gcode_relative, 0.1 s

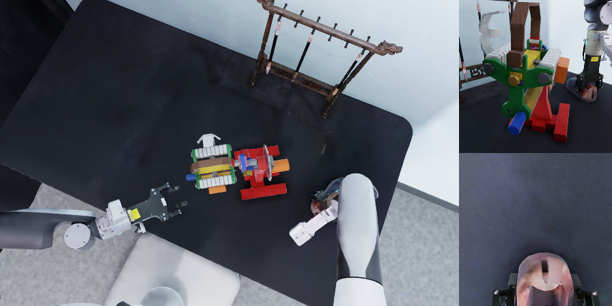R 522 -297 32, 0 1 -100, 40 91 1, 61. L 345 73 122, 78 -58 -23, -59 -81 2, 37. Camera 321 -96 1029, 21 11 -97, 48 -88 0

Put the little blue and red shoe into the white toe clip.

T1 G91 G1 X-0.3 Y0.2 Z4.8 A0.0 B0.1 C0.0 S19.8
T2 G91 G1 X0.0 Y0.0 Z0.0 A0.0 B0.0 C0.0 S38.0
